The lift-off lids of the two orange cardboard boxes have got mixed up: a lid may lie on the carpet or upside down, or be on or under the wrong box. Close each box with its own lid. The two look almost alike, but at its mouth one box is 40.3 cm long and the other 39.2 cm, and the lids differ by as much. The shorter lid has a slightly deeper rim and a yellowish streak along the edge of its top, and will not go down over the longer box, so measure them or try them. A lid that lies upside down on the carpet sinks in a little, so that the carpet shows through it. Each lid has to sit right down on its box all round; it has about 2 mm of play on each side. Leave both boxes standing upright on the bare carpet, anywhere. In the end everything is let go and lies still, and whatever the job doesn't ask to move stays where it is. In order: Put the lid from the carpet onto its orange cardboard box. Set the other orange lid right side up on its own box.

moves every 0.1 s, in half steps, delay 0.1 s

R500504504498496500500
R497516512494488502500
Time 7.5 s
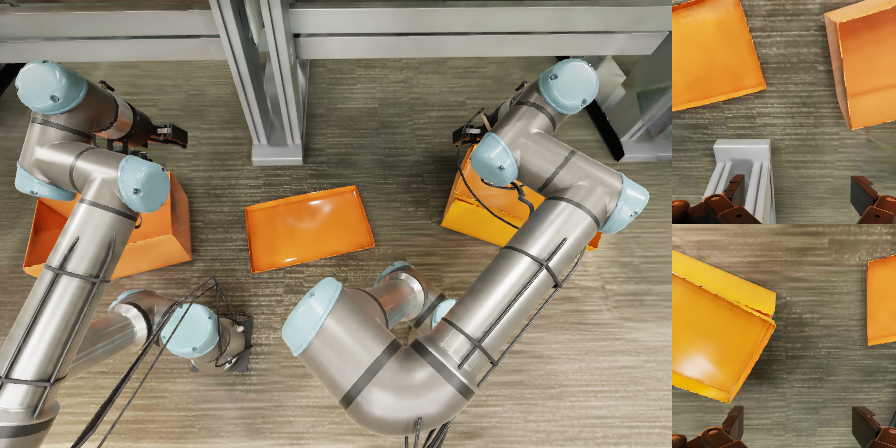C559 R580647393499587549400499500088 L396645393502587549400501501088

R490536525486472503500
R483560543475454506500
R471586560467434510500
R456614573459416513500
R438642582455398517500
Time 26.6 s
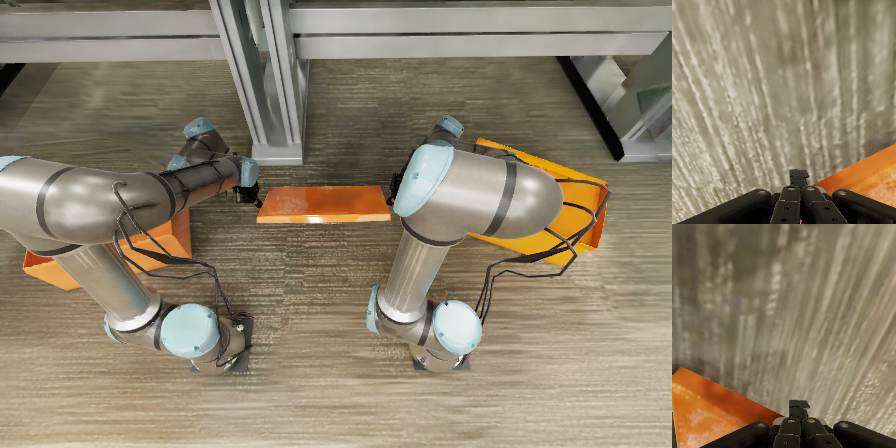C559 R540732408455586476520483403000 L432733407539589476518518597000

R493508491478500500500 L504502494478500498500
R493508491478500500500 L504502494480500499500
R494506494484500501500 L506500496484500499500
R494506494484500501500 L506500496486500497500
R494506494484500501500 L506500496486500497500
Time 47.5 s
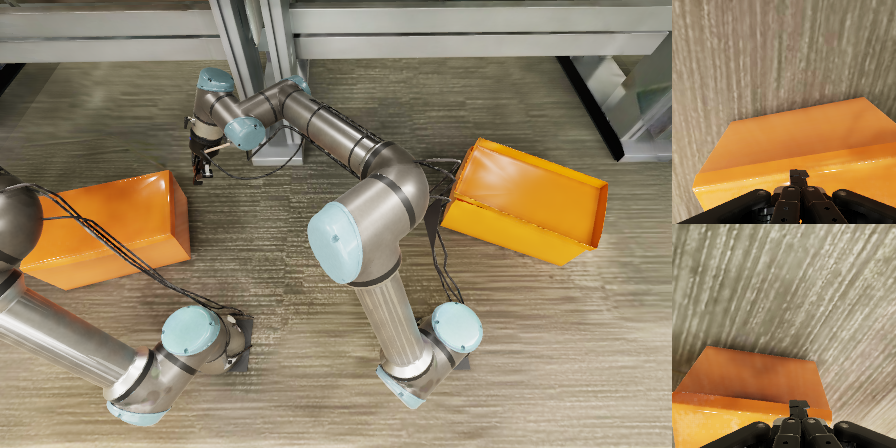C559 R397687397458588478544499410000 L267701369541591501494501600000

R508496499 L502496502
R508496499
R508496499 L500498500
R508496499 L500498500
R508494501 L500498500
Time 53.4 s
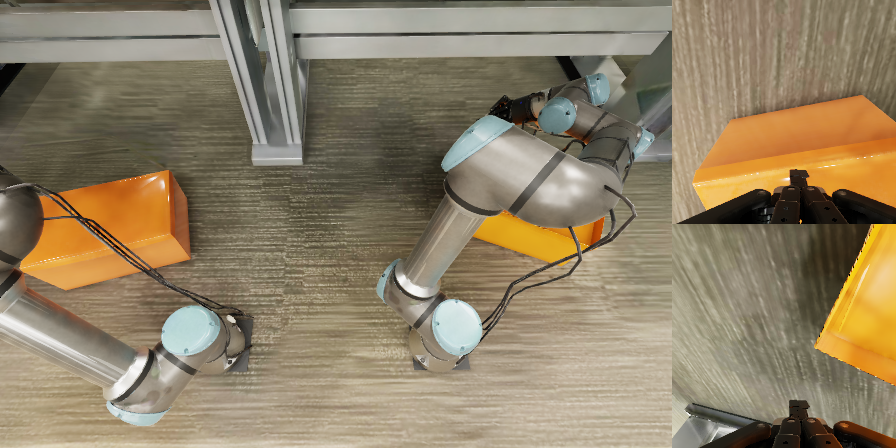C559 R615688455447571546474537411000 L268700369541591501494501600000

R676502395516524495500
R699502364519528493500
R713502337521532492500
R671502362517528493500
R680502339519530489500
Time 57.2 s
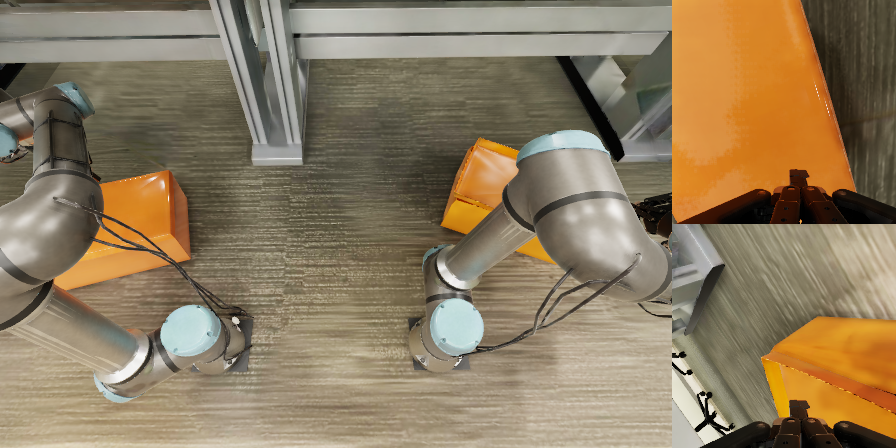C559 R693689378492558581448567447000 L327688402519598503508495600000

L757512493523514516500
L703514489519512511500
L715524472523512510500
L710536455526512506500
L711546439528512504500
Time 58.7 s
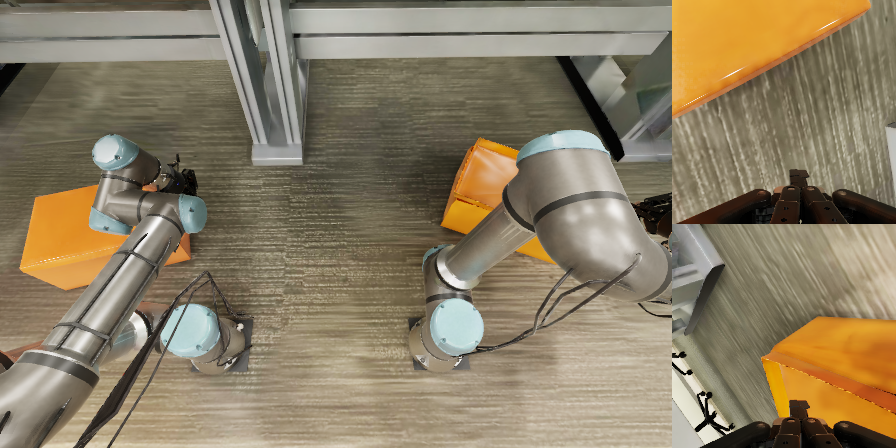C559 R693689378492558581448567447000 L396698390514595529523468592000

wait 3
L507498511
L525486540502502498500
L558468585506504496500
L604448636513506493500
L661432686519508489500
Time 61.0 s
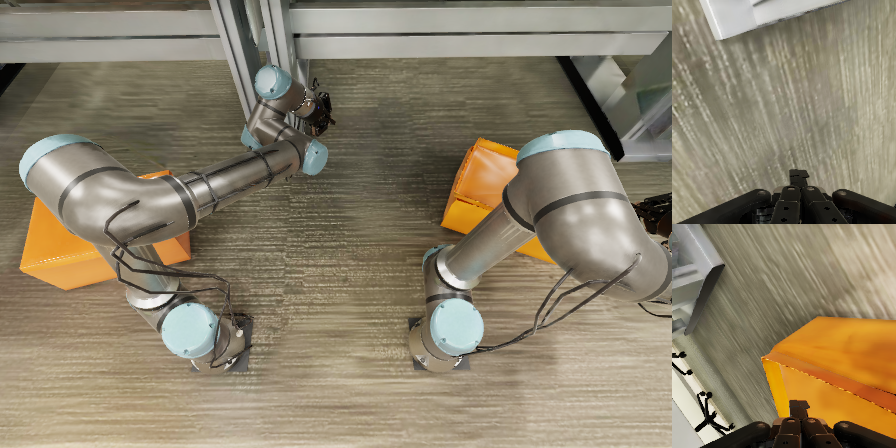C559 R693689378492558581448567447000 L497682452543578545525442577000

L832530490506514472500
L754526485504512478500
L810540457504514472500
L736532461502512478500
L778546432500514474500
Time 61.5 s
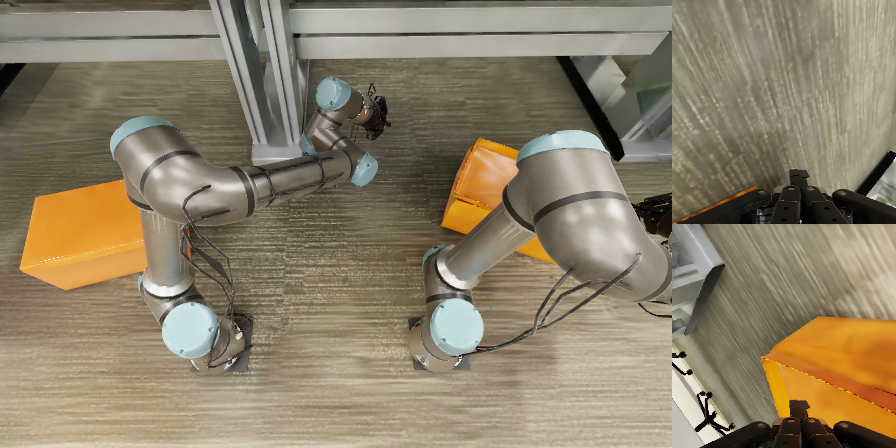C559 R693689378492558581448567447000 L545686451557570544522436574000

L709536443499512480500
L739546419500514476500
L740552403498514476500
L690544420497510482500
L672544419497510482500
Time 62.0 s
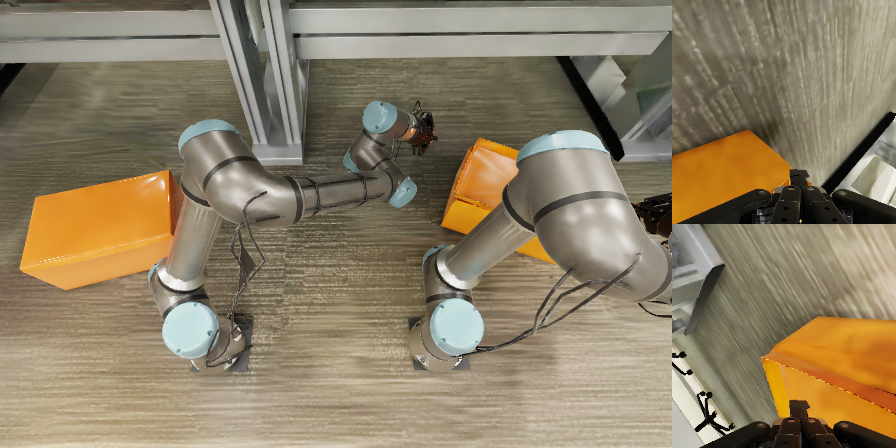C559 R693689378492558581448567447000 L577691441567563540519434573000

L629534435497508488500
L588524454499506490500
L554516472498504494500
L529510484
L515506493
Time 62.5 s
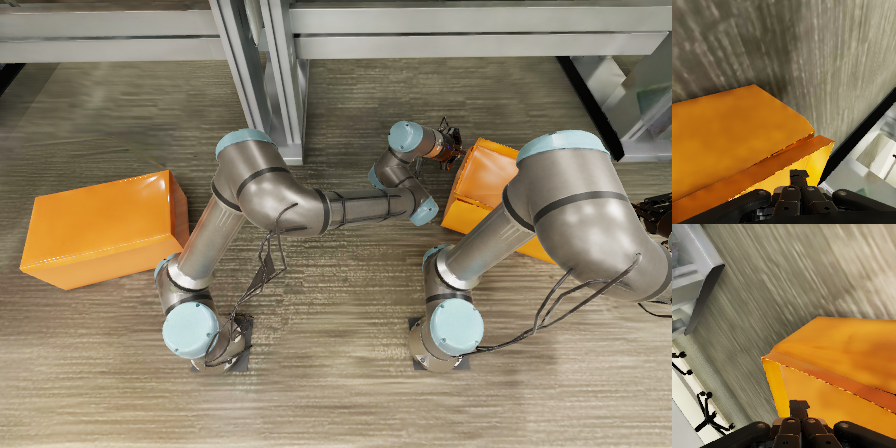C559 R693689378492558581448567447000 L595696432572559536517433573000

L508504497
L504504498
L504502500
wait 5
R500512500 L498506500
R498524500 L498508500
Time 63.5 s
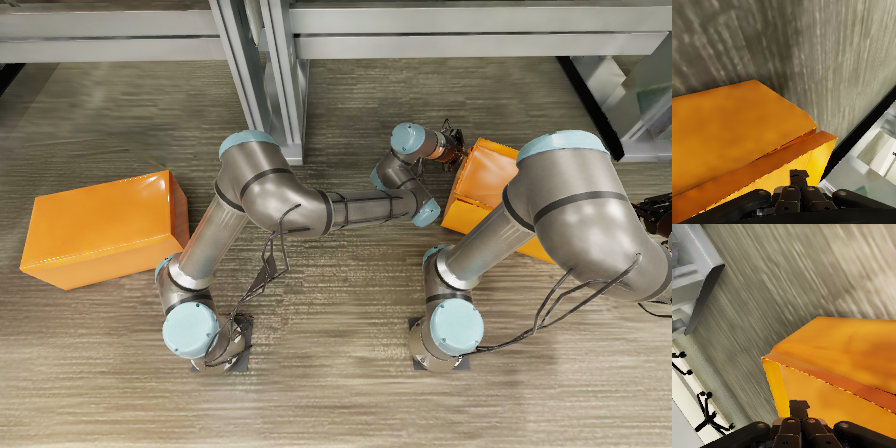C559 R693689378492558581448567447000 L597696431573558536517434573000

R498536500 L498510500
R498536500 L498508500
R498538498 L498510500
R498542498500502500500 L498512502
R496544498 L498514502
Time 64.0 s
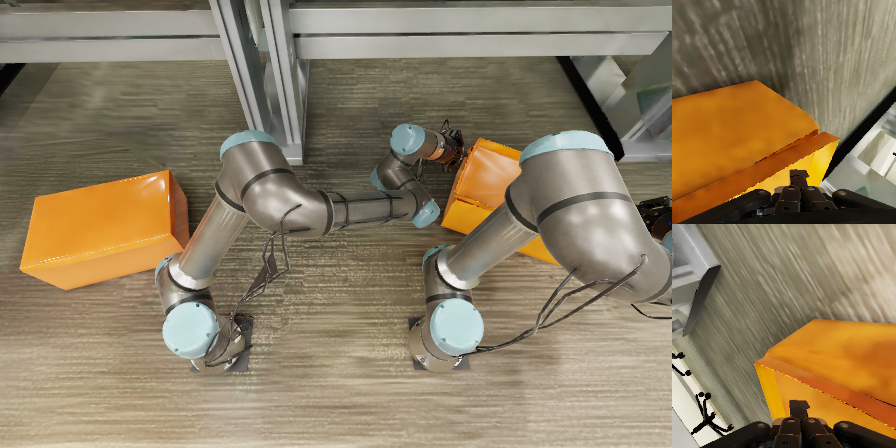C559 R693693378492558581448567447000 L597697431573558536517434573000

R496546498 L498522502
R496546500 L498528500
R498536500 L498524500
R498534500 L498528500
R500534500 L498530500
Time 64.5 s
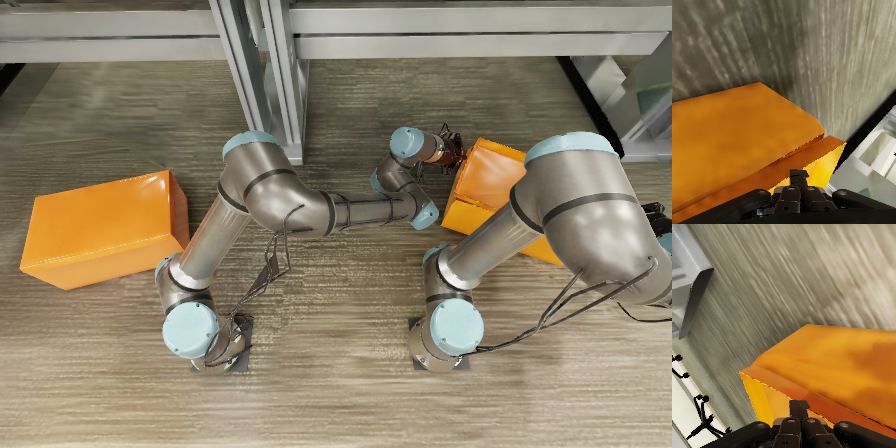C559 R693699378492558581448567447000 L597700431573558536517434573000

R500528500 L500526500
R498526500 L500526500
R498526502 L502524500
R496526502 L502524498
R496526504 L502524498
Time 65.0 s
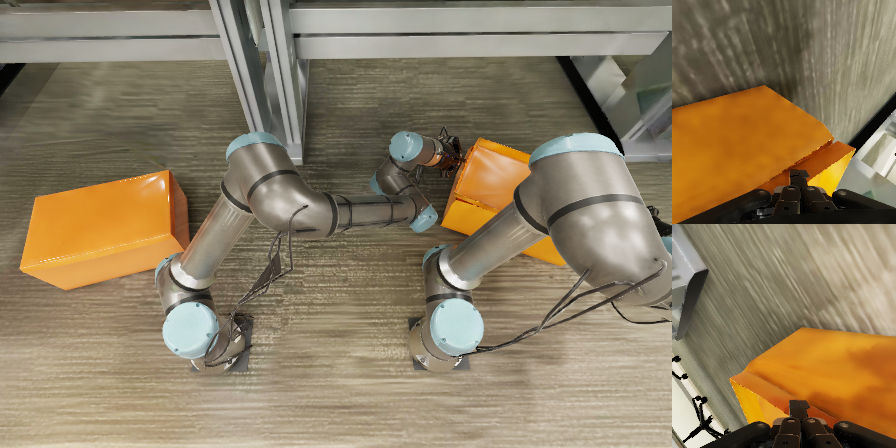C559 R692703378493558581448567447000 L597704431573558536517434573000

R496520502 L502520498
R494514504 L502516496
R492510505 L504512496
R489508507 L506508494
R489504507 L508506495
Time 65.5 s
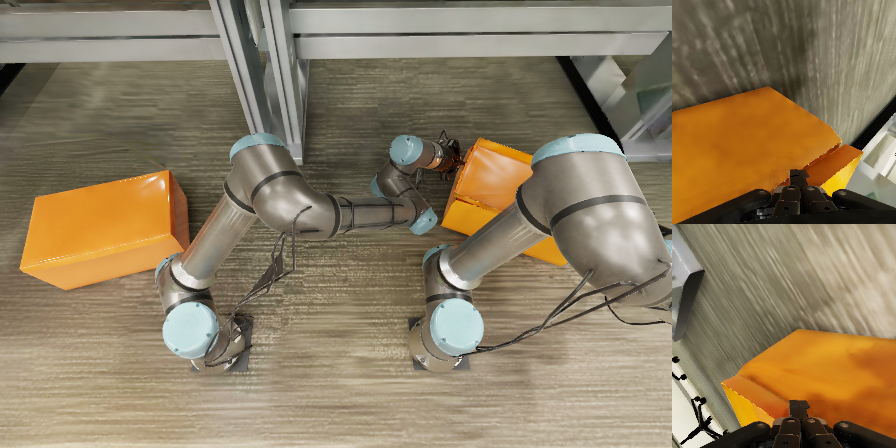C559 R692706378493558581448567447000 L598706431573558536517434573000

R489502507 L510502495
R489500507 L510500495
R492498505 L508498497
R494500506 L506498494
R494496506 L507494492
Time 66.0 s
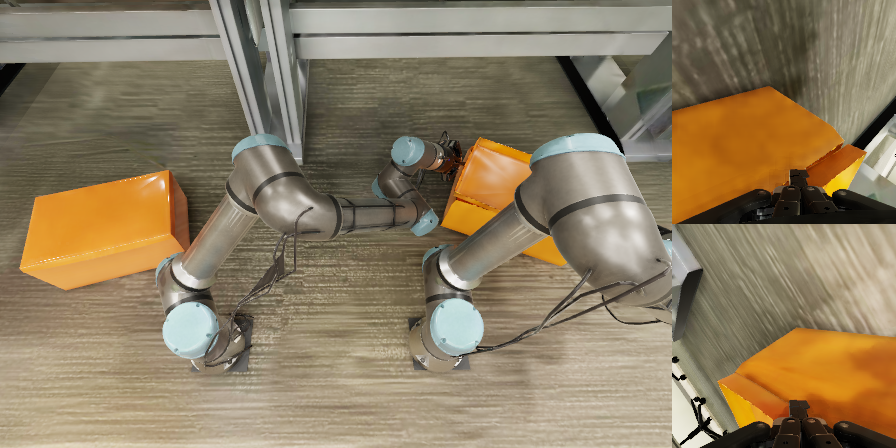C559 R691707379493558581448567447000 L599707431572559536517434573000

R496490504 L505490492
R496480504 L505478492
R496470504 L505468492
R496472504 L505468492
R496478504 L507470492
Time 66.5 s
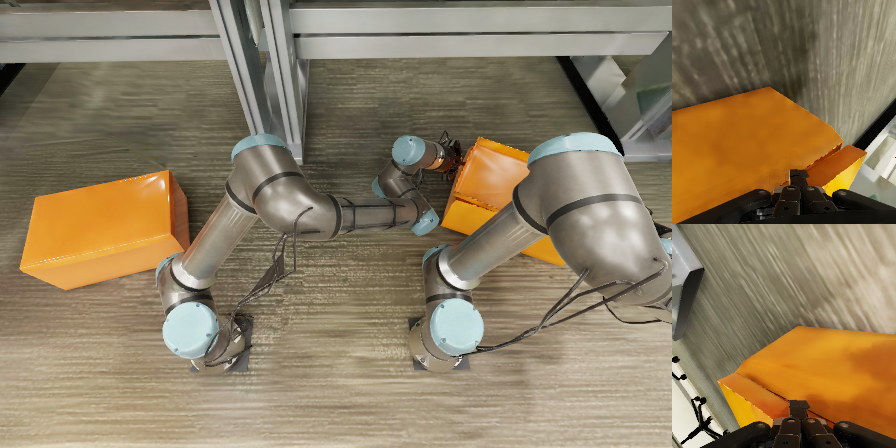C559 R690705379493558581448567447000 L599706431572559536517434573000

R496486504 L507478492
R496492504 L507482492
R496494504 L505486492
R496496504 L505488492
R498498504 L505488492
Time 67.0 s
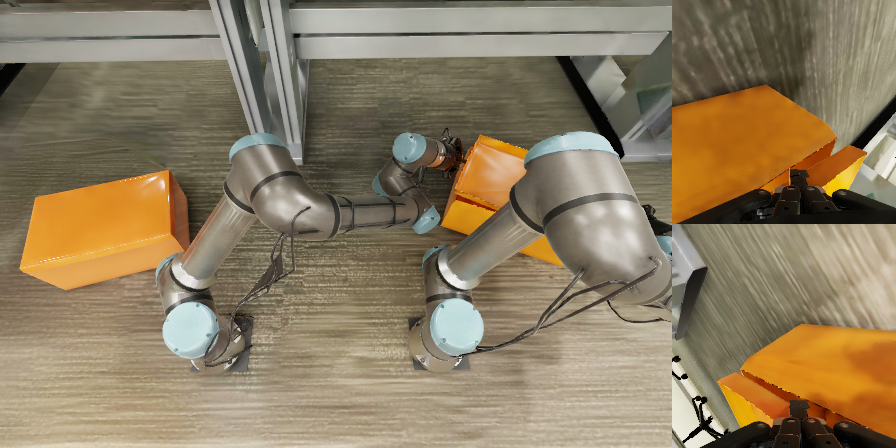C559 R690703379493558581448567447000 L599704431572559536517434573000

R498498504 L505490492
R498498504 L505490492
R488494505498498502500 L495484490498500500500
R479488506494498504500 L485480487496500502500
R471484508492496505500 L475476484494498504500
R465480507490496505500 L467474482492498503500
R463480509489494507500 L463472481490496503500
R461478509489494507500 L461470481490496505500
R461478509489494507500 L459470481488496505500
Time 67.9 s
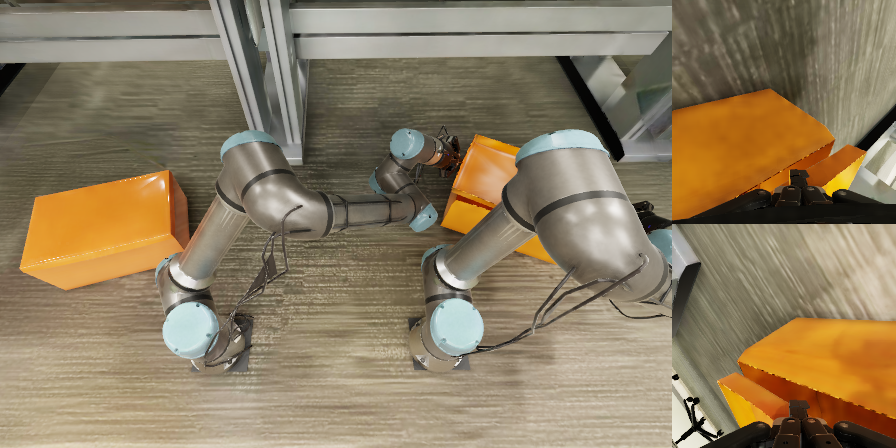C559 R687701379491561578447564444000 L594702430570562536517437575000

R465480507491494507500 L465474481490498503500
R465482507492494505500 L465476481490498503500
R463482507490494505500 L463476481490498503500
R461484509489494507500 L461476481490496503500
R459484509489494507500 L459476481488496503500
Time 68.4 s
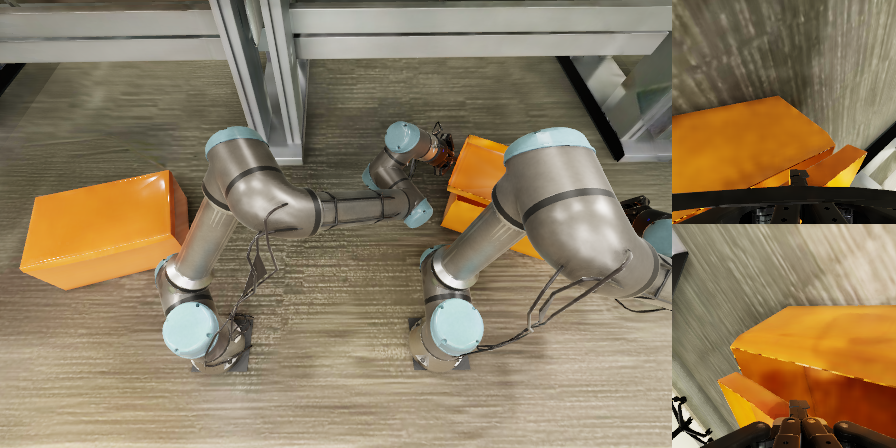C559 R682698380487565575447559439000 L588699428568566534517441579000

R459484509489494507500 L459476481488496505500
R459482509487494507500 L457476481488496505500
R459482509487494507500 L457478479488496505500
R463484507490496505500 L463480481490498503500
R463486507490496505500 L463480481490496503500
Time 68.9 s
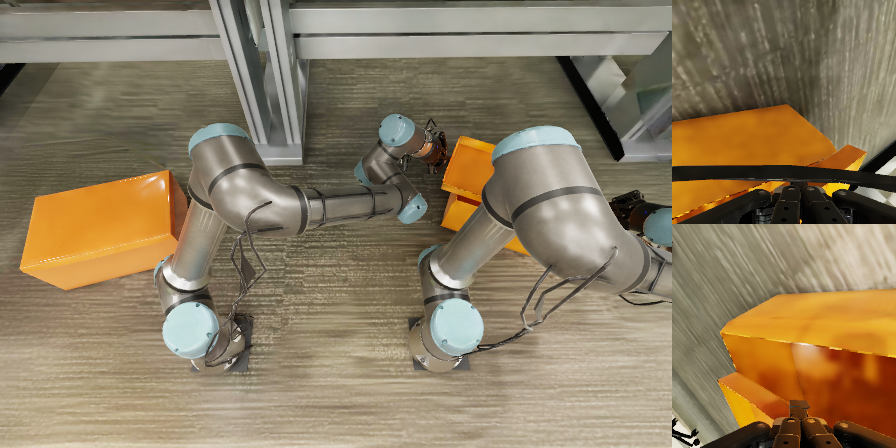C559 R677695381482569570448554434000 L582696426564570532517447583000

R461486507490496505500 L463480481490496503500
R459486509489496507500 L461480481488496503500
R457486509487494507500 L459480481488496503500
R457486509487494507500 L457480481488496503500
R457486509487494507500 L457480481488496503500
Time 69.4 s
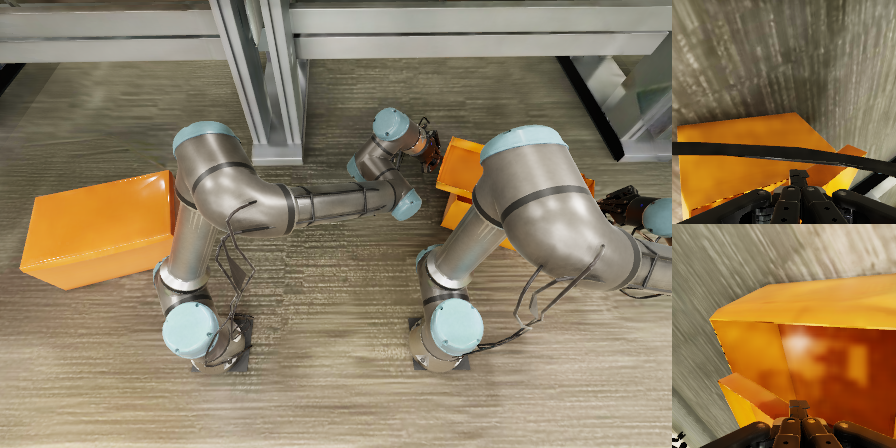C559 R672693381479572566448549430000 L576694424562573529516452586000

R457486509487494507500 L457480481488496503500
R461486507490494505500 L463482481490496503500
R461486507490494505500 L463482481490496503500
R461486507490494505500 L463482481488496503500
R459486509490494505500 L461480481488496503500
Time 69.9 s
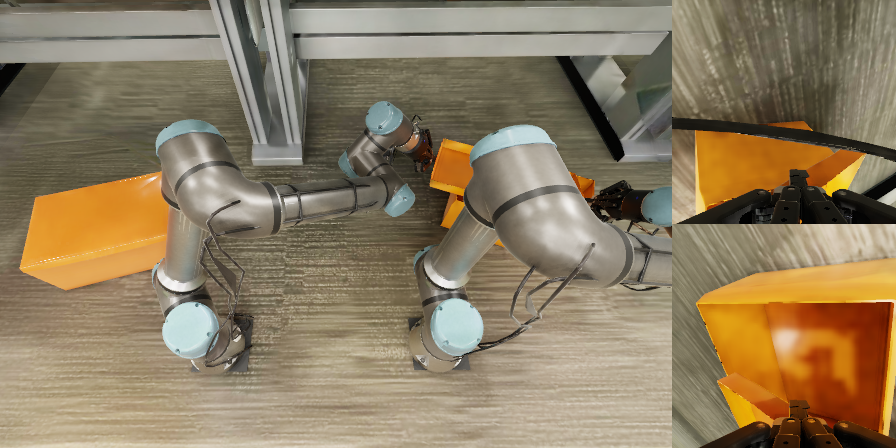C559 R667691382475576560449543426000 L569692423559576527514458589000

R457486509487494507500 L459480481488496503500
R455486509487494507500 L457480481488496503500
R455486509487494507500 L455480481488496503500
R453486509487494507500 L455480481486496503500
R459488507490496505500 L463482481488496501500
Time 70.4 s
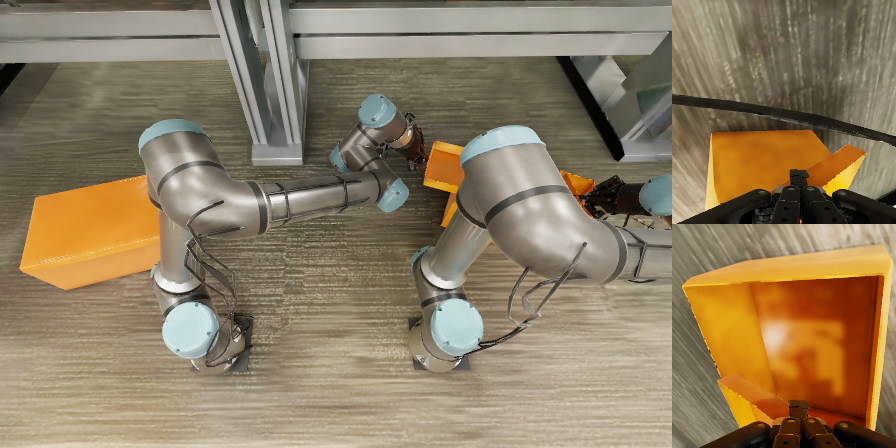C559 R661690383472579555450537422000 L563690421557579523513464592000

R459488507490496505500 L463482481488496501500
R459488507490496505500 L463482481488496501500
R457488509488494505500 L461482481488496503500
R455486509488494505500 L459482481488496503500
R455486509488494505500 L457482481488496503500
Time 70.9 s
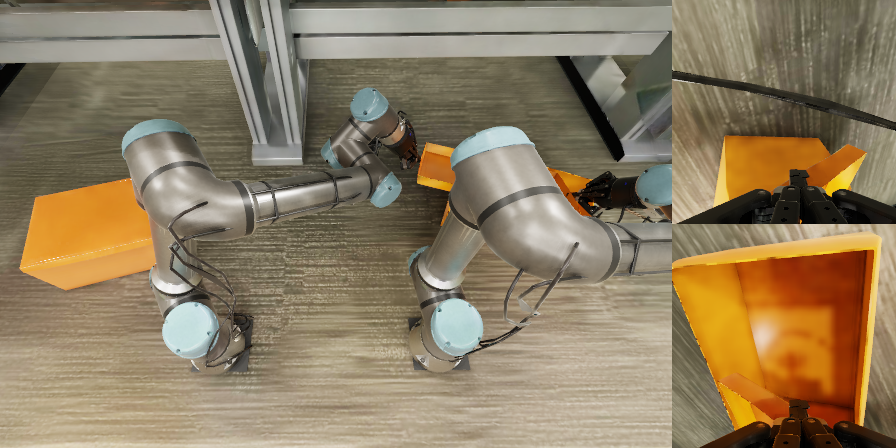C559 R656688384469581549451531418000 L556689419554582520511470595000

R453486509488494505500 L457482481488496503500
R453486509487494507500 L455482479486496503500
R459488507488494505500 L463484481488496501500
R459488507488494505500 L463484481488496501500
R457488507488494505500 L463484481488496501500
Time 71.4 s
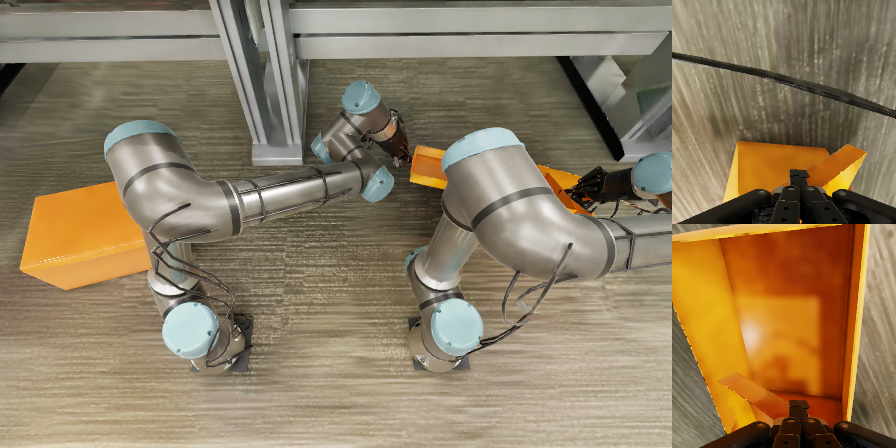C559 R650686385466584543453524415000 L550687416552584516509476597000

R455488507488494505500 L459482481488496501500
R453488509488494505500 L457482481488496501500
R453488509488494505500 L457482481486496501500
R453486509488494505500 L457482481486496501500
R453486509486494505500 L457482481486494503500
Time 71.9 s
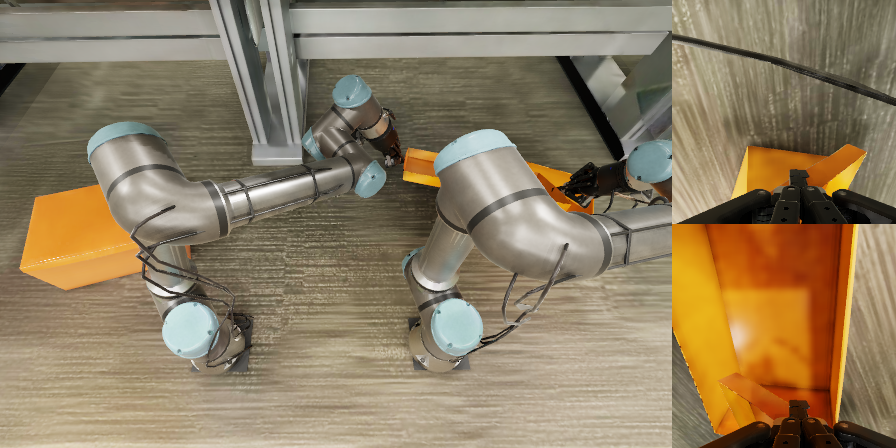C559 R644684386463586536455517412000 L542685414550586511506483598000

R457488507488496505500 L463484481488496501500
R457488507488496505500 L463484481488496501500
R457488507488496505500 L461486481488496501500
R455488507488494505500 L459484481488496501500
R453488507488494505500 L457484481488496501500
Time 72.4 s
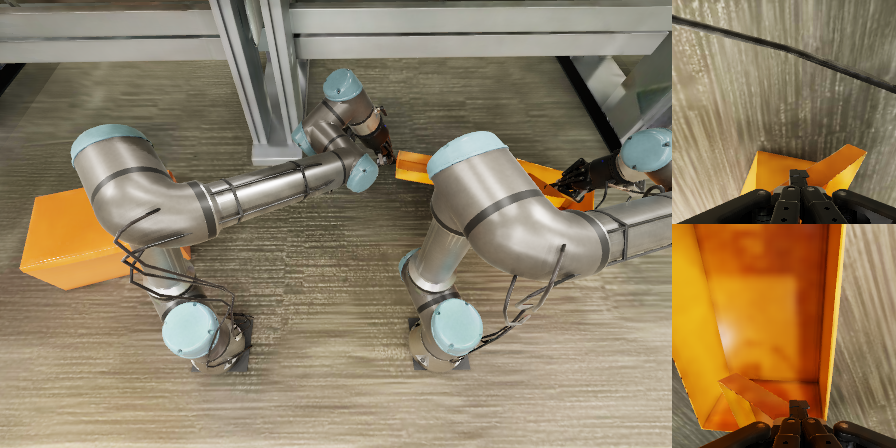C559 R639683386460587529457510410000 L536683412548587507504490599000

R451488506488494505500 L457484481486494501500
R451488508486494505500 L457484481486494501500
R451488508486494505500 L457484481486494501500
R457490507488496503500 L463486483488496501500
R455490507488496503500 L463486483488496501500
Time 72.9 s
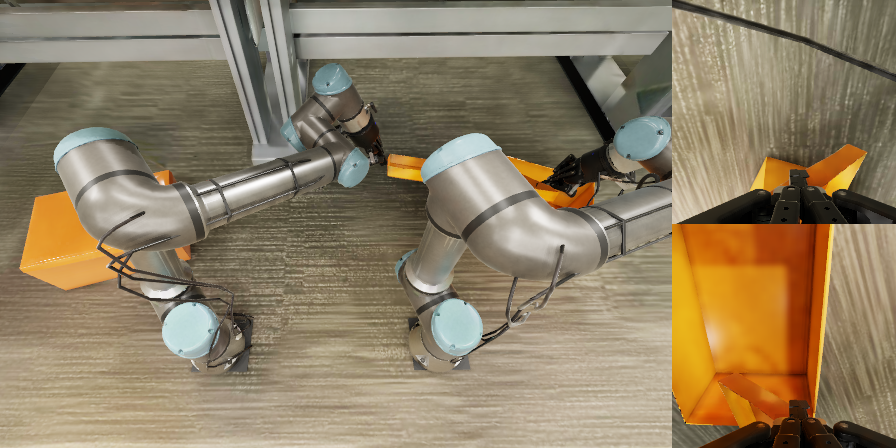C559 R632681387458588522460503408000 L529682410547588502500497600000

R455490507488494503500 L461486483488496501500
R453488507488494503500 L459486481488496501500
R451488506486494505500 L457486481486494501500
R451488506486494505500 L457486481486494501500
R449488506486494505500 L457486481486494501500
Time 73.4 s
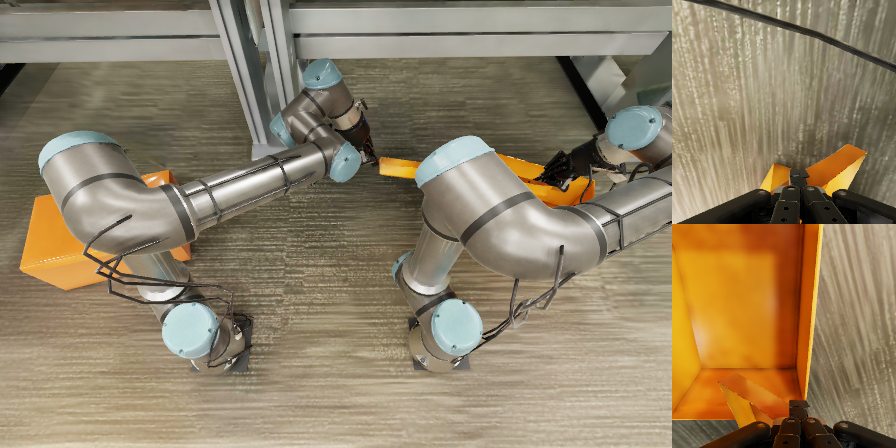C559 R627680388457589515463497407000 L523681408545589498498504600000

R449490508486494505500 L457484481486494501500
R455492507488494505500 L463486481488496501500
R455492507488494503500 L463486481488496499500
R455492507488494503500 L461486481488496499500
R453492507486494503500 L459486481486496499500
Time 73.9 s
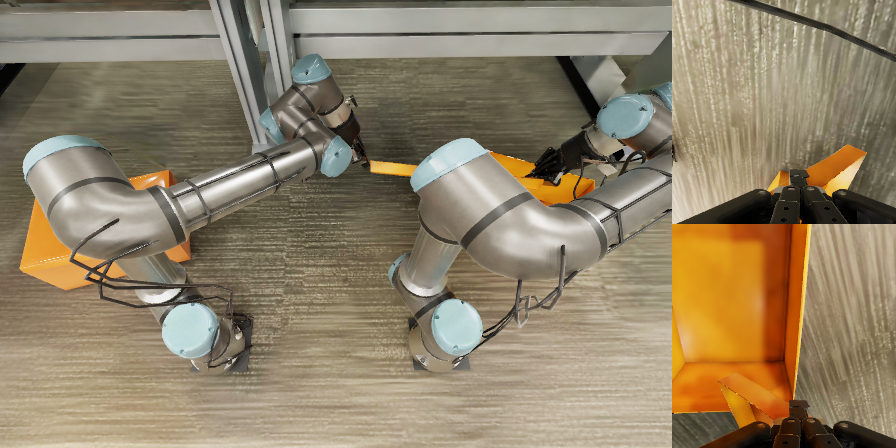C559 R621678389455589508465491407000 L517679406544589494495510599000

R451492506486494505500 L457486481486496499500
R449492506486494505500 L457486481486494501500
R449492508486494505500 L457488481486494501500
R449492508486494505500 L457488481486494501500
R455494507488496503500 L463488483488496499500
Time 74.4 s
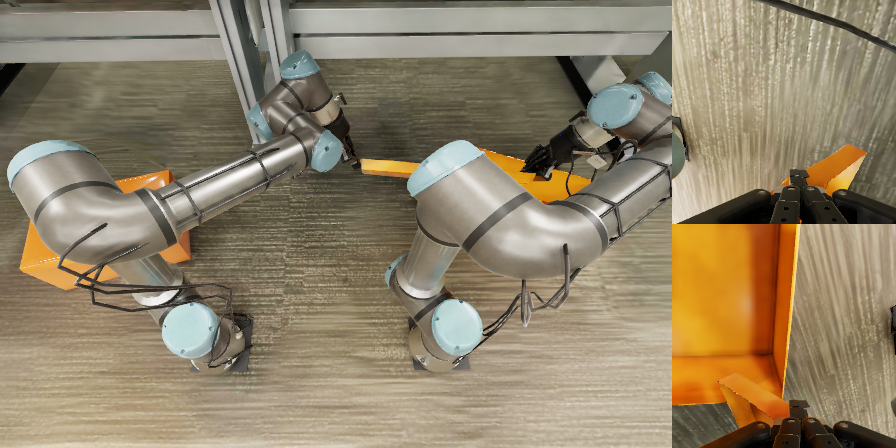C559 R615677390454589500468484407000 L510678403544589488492517598000

R455494507488496503500 L463488483486496499500
R453494507486496503500 L461488483486496499500
R451494506486494503500 L459488481486496499500
R449494506486494503500 L457488481486494499500
R449492506484494503500 L457488481486494499500
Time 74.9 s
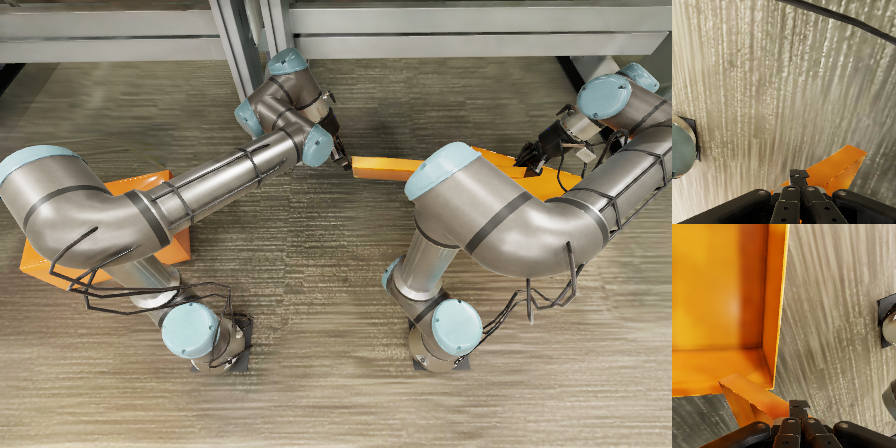C559 R609676391454588493471477407000 L504677401544588483489524596000

R449492506484494503500 L457488481486494499500
R449492506486494503500 L459490481486494499500
R453494507486496503500 L463490483488496499500
R456494505488496503500 L465490483488496499500
R460496505488496503500 L467492484490496499500
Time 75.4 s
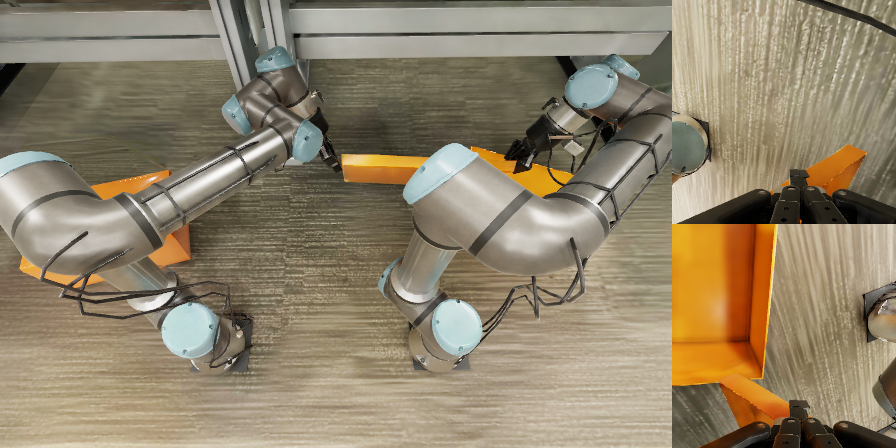C559 R602675392454587484474469408000 L497676399544587478485531594000

R462496505490496503500 L471492486490496499500
R464496505490496503500 L473492486490496497500
R466496503490496501500 L475492488492498497500
R468498504492496501500 L479494488492498497500
R470498504492498501500 L481494489494498498500
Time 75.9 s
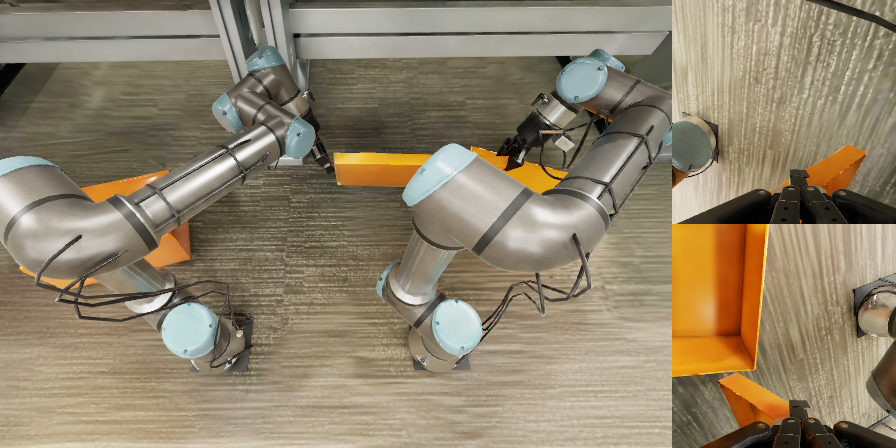C559 R598675392454586479476465409000 L492675397544586475483536592000

R472498504492498501500 L483494491494498498500
R474498502494498502500 L485494491494498498500
R476498502494498502500 L487494491
R478498502494498504500 L489494491496498498500
R480498503 L491494491
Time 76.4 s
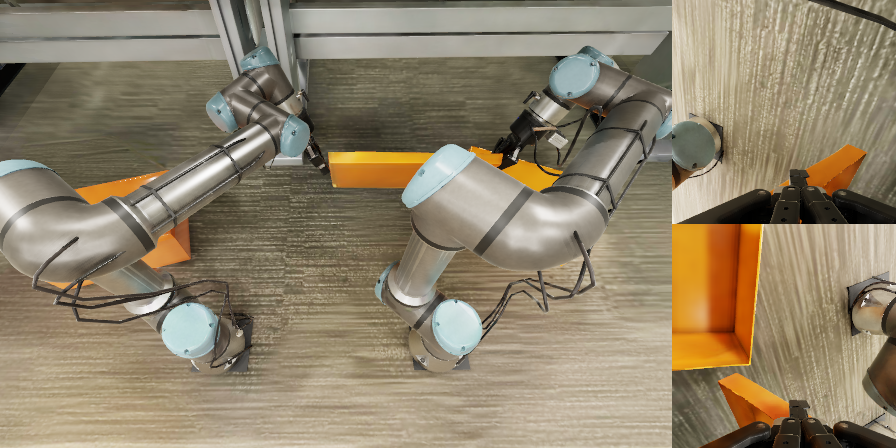C559 R595675393454585476477462410000 L489675396544585472482539590000

R482498503 L490494493496498498500
R482498501 L492494493
R484498501496498502500 L492494493
R484498501 L494494494496500498500
R484498503 L494494494
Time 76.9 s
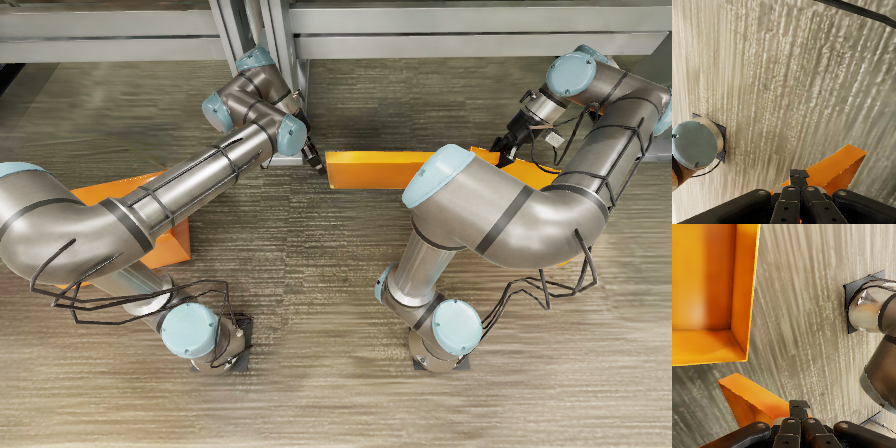C559 R593674393454585474478460411000 L488675395545585471481540590000

R484498501 L494494496
R486498503 L496494496498500498500
R486498501496500502500 L496494496
R486498501 L496494496498500498500
R486498501 L496494496
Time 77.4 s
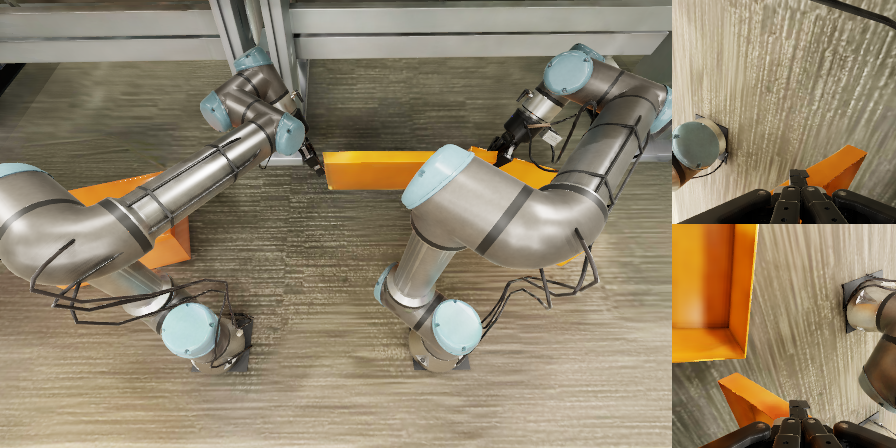C559 R592674393454585472478459411000 L486675395545584470481542589000

R486498501 L494494496498500498500
R486500501496498502500 L494494496498498498500
R486500501 L496494496
R488500501 L498494496
R490500501 L500494496
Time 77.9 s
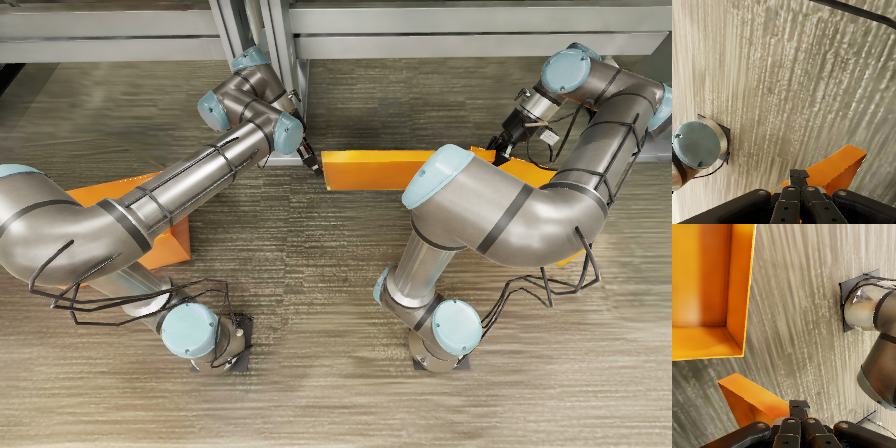C559 R590674393454584471479458412000 L485675395545584469480543588000

R492498501 L502494498
R492498501 L502496498
R492498501 L502496498
R494500500 L504496498
R494500500 L504496498
R494500500 L504496498
R482502501496500502500 L492498493496500500500
R472504504492498501500 L481500491492498499500
R462506505490496501500 L471502486488496499500
R453506507486496501500 L463502485488496497500
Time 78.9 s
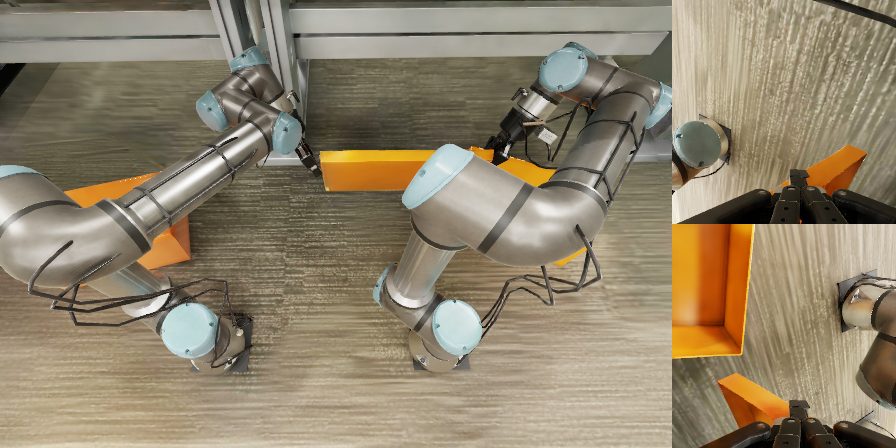C559 R589674394455583469480456413000 L483675394545583468479545587000

R451508506486494501500 L461504483486494497500
R449508506484494503500 L457504481486494497500
R449508506484494503500 L457504481486494497500
R454506505486496503500 L463504483488496497500
R458512505488496501500 L465510485488496497500
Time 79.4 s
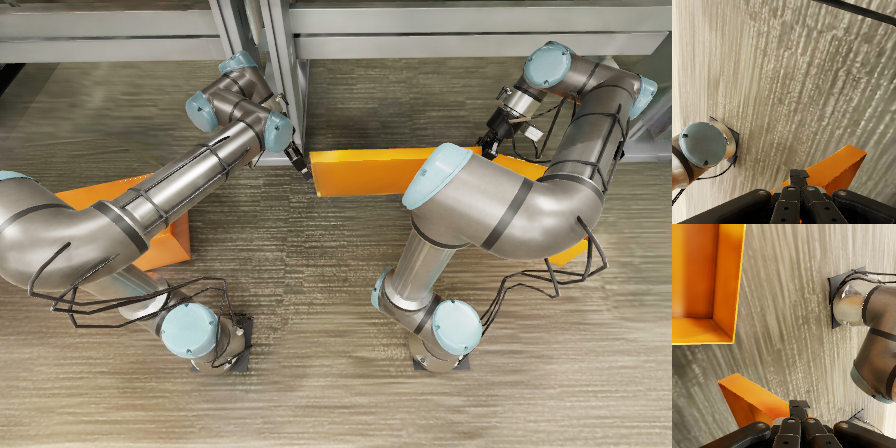C559 R583676394456581462482450415000 L478676392546581464477550583000

R460518505488496501500 L469516486490496497500
R460526505488496501500 L469522486490496497500
R460530503488496501500 L469526486490496499500
R460534503488496501500 L469528486488496499500
R460534503488496501500 L469530486488496499500
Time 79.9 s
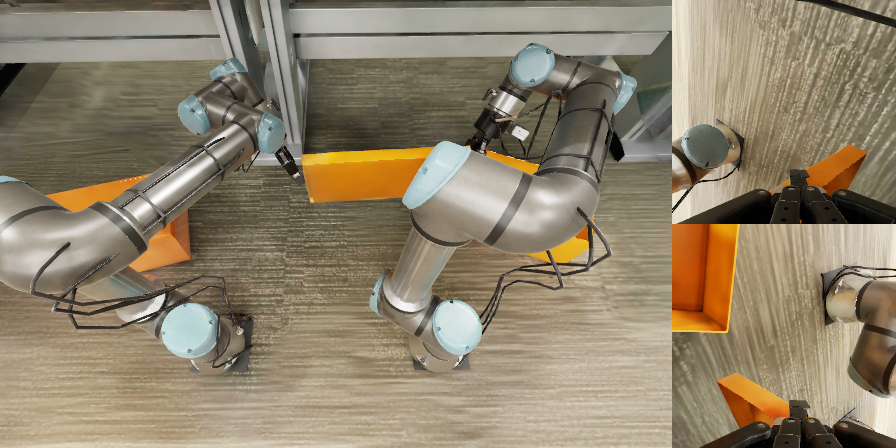C559 R577678395456578456484445418000 L472679390547579460475555580000

R460534503488496499500 L469530486488496497500
R464530503490496499500 L473528488490496497500
R466532503490496499500 L475530488492496497500
R466534503490496501500 L475532490492496497500
R466538503490496501500 L475534490492496497500
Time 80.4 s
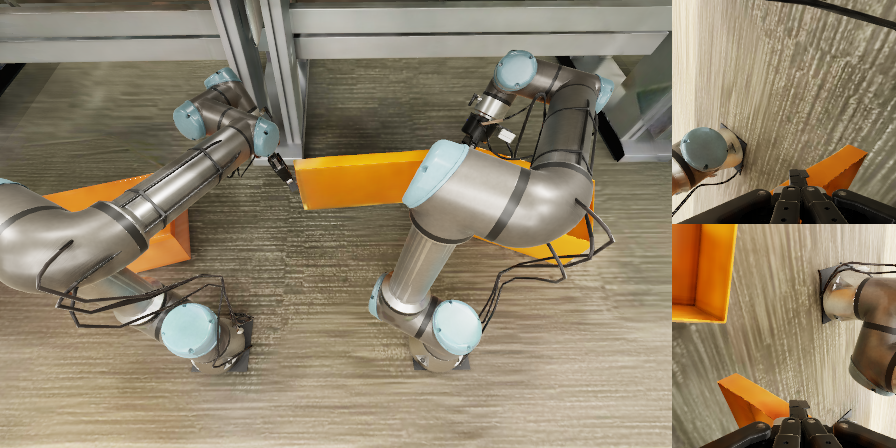C559 R573683396458576451486441421000 L468684388549576457474560576000

R466540503490496501500 L475536490492496497500
R466540503490498501500 L475538490492496497500
R466540503490498499500 L477538490492496497500
R466540503490498499500 L477538490490496497500
R470536502492498499500 L479534490492496497500
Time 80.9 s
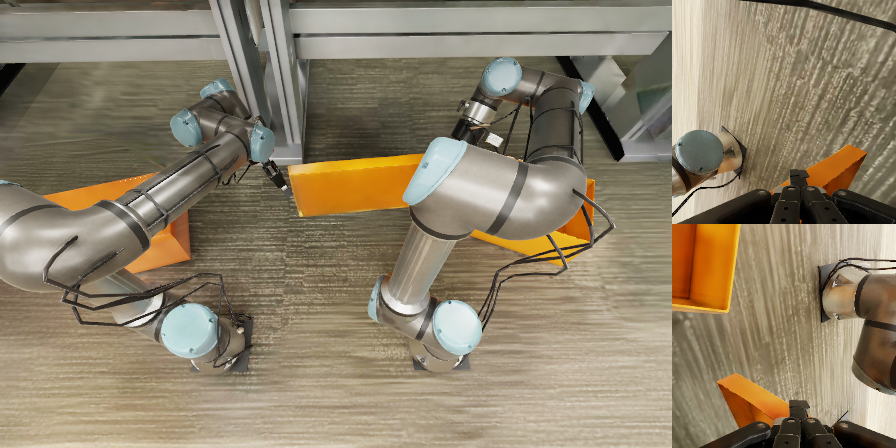C559 R568689396459574446487437423000 L463689386550574455473563573000

R470536502492498499500 L479534490492496497500
R470538502492496501500 L479534490492496497500
R468540502492496501500 L479536490492496497500
R468540504490496501500 L477538490492496497500
R468542504490496499500 L477538490492496497500
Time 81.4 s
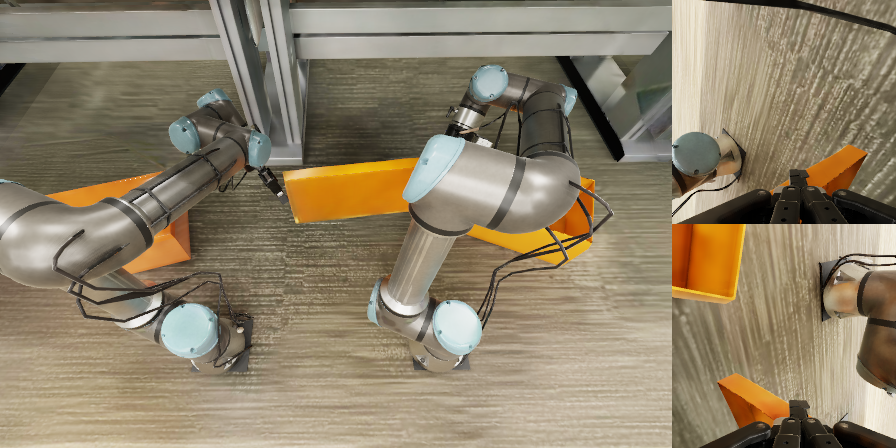C559 R564694397460572443488434426000 L460695385551572452472566569000

R466542503490498499500 L477538490492496497500
R466542503490498499500 L477538490492496497500
R470536502492498499500 L480534493492498497500
R470536502492498499500 L480534493492498497500
R470538502492498501500 L479536492492498497500
